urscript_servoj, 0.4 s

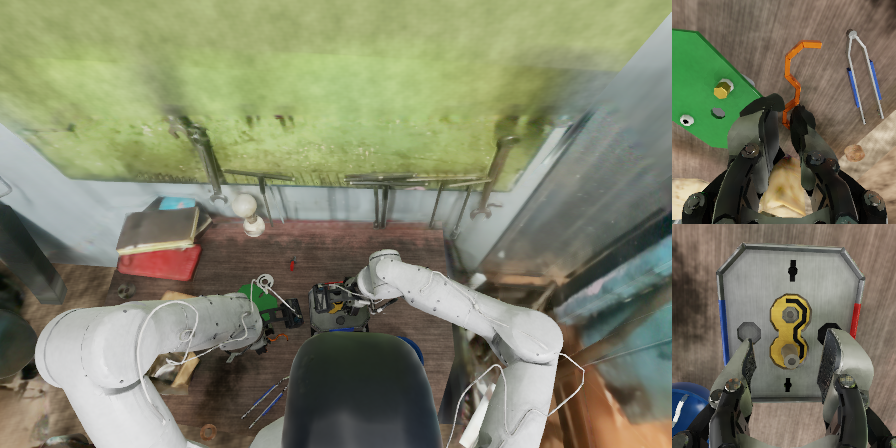R joints 6 -59 -12 -91 -18 -35 48, 421 -10 144, 0 44 -90, 98 16 8, 54. L joints -61 -73 75 -127 -18 -8 -17, 313 184 162, 8 -12 -99, -94 -34 -4, 6. Camera 78 20 1211, 49 -1 -87, 1 -100 2
servoj([0.1010, -1.0314, -0.2060, -1.5871, -0.3090, -0.6181, 0.8308]) # right
rq_move(141) # right
servoj([-1.0625, -1.2719, 1.3152, -2.2105, -0.3215, -0.1400, -0.3010]) # left
rq_move(243) # left

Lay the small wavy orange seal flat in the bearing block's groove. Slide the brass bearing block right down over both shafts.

servoj([0.0571, -0.8445, -0.2024, -1.9538, -0.6501, -0.4056, 0.6874]) # right
rq_move(217) # right
rq_move(255) # left
